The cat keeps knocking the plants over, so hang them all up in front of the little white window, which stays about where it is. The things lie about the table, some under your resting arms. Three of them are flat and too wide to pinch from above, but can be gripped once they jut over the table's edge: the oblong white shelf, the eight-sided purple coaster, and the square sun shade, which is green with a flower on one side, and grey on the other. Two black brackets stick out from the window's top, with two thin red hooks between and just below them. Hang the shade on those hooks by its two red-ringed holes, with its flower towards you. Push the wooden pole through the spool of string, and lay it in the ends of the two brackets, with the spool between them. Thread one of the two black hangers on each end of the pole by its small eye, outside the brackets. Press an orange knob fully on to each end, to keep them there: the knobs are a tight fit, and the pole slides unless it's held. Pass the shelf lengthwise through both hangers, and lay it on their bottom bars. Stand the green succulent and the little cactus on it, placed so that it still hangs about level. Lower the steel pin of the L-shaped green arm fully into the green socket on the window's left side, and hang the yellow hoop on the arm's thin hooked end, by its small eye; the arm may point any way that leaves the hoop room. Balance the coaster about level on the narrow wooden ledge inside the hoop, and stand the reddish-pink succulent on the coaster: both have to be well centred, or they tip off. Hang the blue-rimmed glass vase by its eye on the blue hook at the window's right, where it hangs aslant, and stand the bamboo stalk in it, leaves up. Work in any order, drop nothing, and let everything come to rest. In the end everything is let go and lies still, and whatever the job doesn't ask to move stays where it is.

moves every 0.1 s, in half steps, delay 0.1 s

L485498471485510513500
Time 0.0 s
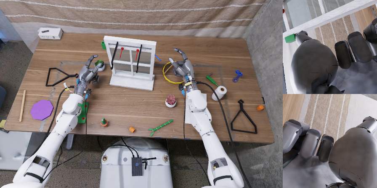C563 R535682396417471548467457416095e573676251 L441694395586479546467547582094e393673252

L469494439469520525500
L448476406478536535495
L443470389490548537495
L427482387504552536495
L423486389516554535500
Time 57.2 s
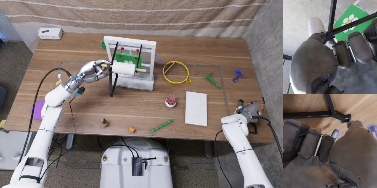C563 R642726347510578562401501515028e593663229 L461666363599500486514503599011e395676252

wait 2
L500502500500498498514
L498504500500498498505
L498504500500500500516
L496504500500500500512
L496504500500500500507
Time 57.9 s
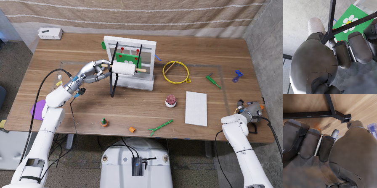C563 R642726347510578562401501515028e593663229 L461666363599500487513503599024e395676252

L496502500
hold
hold
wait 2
R500512494480500503500
R497522488458498506500
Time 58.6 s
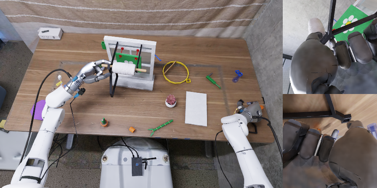C563 R641728346510582557401501516028e594662231 L461667363599499486514503599025e395676252

R498518498464496506500
R500516504476496503500
R498524500486498503500
R498522502
R500512504500500500487
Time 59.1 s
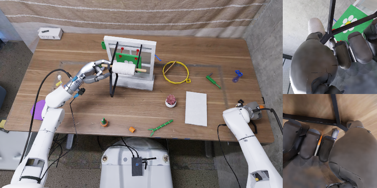C563 R641732345506591540401501513028e597658240 L461667363599500487513503599025e395676252

R500508506500500500487e507488512
R502502506500500500481e508488510
R506498504500500498486
R502500502500500498493
R498502500500500500493
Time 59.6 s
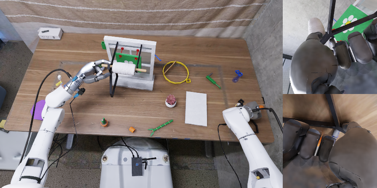C563 R641733346506591540401501513009e598656241 L461667363599500487513503599025e395676252

R500500500500500500493
R500480500
R500458500
R502444504
R500446504
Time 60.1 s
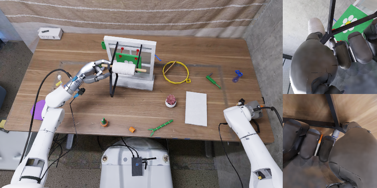C563 R641727346506592540401501514009e599655240 L461667363599500487513503599025e395676252

R500468502e514476501
R500488502e510482502
R504496502
hold
hold
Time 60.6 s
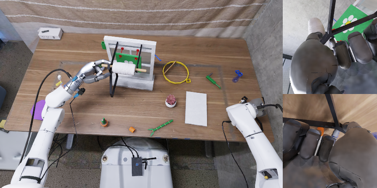C563 R641723346506591540401501513009e601651238 L461667363599500487513503599025e395676252

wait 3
R464484506514486495493 L480500503
R428468511528470493493 L458500506
R396458507536458492493 L440502505498494504500
R388454501538456494493 L436502499498492506500
R382454497536456498493 L452506464499484518500
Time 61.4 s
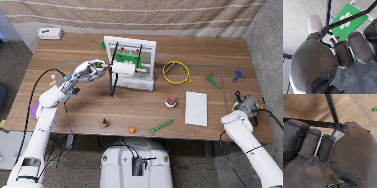C563 R624713351498578563401506489009e603649225 L451666363599501489511504599025e390673248

R384456495534458500493 L469510435497476530500
R384454495532460503493 L493530402504490546508
R384454495532462507493e490500446 L511552387509508558508
R384452497530464509493e486510457 L525568401515524557507
R386454497529464513493 L534574416516536553500
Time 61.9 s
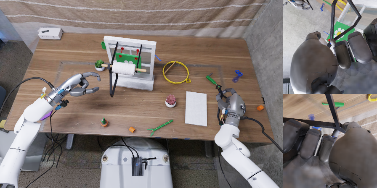C563 R594699352470555578410512457009e603646211 L449676344591541494507499600033e378666232

R384450499529464515493 L545584430518542547505
R388456497527466517493 L551588438520542545500
R386458499525466519493 L559590443518540539505
R384454501525466521493e481540513 L564586447516538535500
R384452503525464525493e477548521 L566588449513532529500
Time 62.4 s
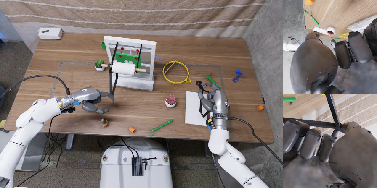C563 R564686352439529574426513434009e600651211 L461700328561576476543493590039e376664237

R384452505523464527493 L570586451511528526500
R382454509519464529493 L576584450507520520500
R378454510518462533493 L576580450503514514500
R378456512516460537493 L564566457498508508500
R379458514514458539493 L552554466496502504500
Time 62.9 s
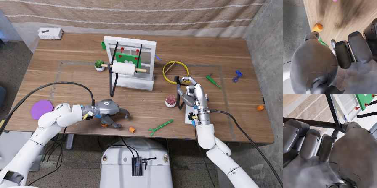C563 R534674353414497551449508414009e592664221 L475722317542587473557498582039e381669240

R377460518510456546493 L531526483
R375462520506454550493 L517508487
R395472517502462542493 L506498496
R415480514500468534493 L504498498
R454490508501482518493 L504498498
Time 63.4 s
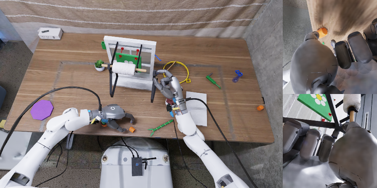C563 R508666356410461519480498402009e578676238 L479725315541587472557500582039e384671239

R480498503502494504493 L504500498
L504500498
L504498498
L504500498
L504500498
L504500498
L504500498
L504500498
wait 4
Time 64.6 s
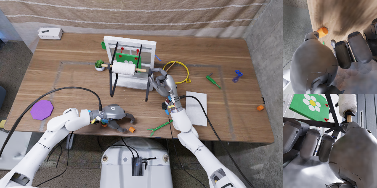C563 R506666356410459516483498401009e574677242 L479725315541587472557499582039e384671239

hold
R494500500
R486498503498500498493
R484500503
R484498501
R486502501
R486500501
